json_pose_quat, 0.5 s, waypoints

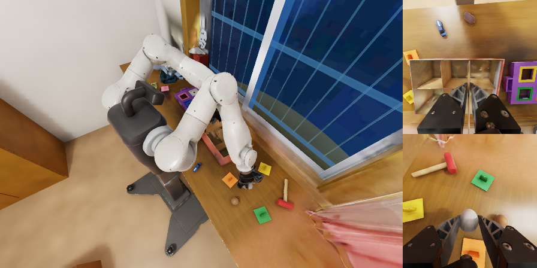R 242 -449 88, 3 -41 -91, -100 -5 0, 35. L 364 -73 205, 0 0 -100, 28 96 0, 3. Camera -110 -435 913, 41 40 -82, 70 -71 0
{"right": {"position": [0.242, -0.449, 0.088], "rotation": [0.142, 0.710, -0.673, 0.153], "gripper": 0.035}, "left": {"position": [0.364, -0.073, 0.205], "rotation": [0.000, 0.140, 0.990, 0.000], "gripper": 0.003}}

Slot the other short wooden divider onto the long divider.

{"right": {"gripper": 0.000}, "left": {"position": [0.366, -0.073, 0.183], "rotation": [0.000, 0.138, 0.990, 0.001], "gripper": 0.000}}
